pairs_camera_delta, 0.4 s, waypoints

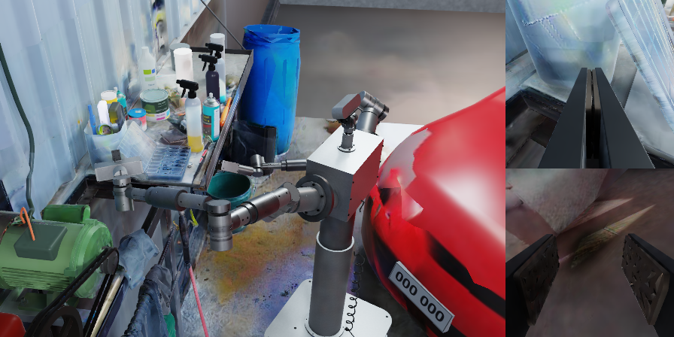R -237 -34 2233, -88 -19 -44, 44 6 -90, 44. L -474 -24 1760, -30 -20 93, 95 -18 26, 0. Base. Camera 1062, 0 -83 -56

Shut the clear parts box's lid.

R: position x=+0 y=+0 z=+0 grip=+1 | L: position x=+37 y=-35 z=+2 rotation rx=+0.0 ry=+0.4 rz=+0.0 | base forward=+0 left=+0 turn_left=-0.1
